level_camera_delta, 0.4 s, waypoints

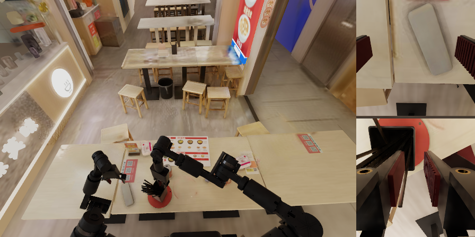R -130 1016 388, -3 100 1, 89 4 -46, 22. L -450 1115 446, -2 100 0, 100 2 4, 86. Camera 1260, -3 74 68, 100 3 0

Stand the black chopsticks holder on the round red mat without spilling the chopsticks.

done
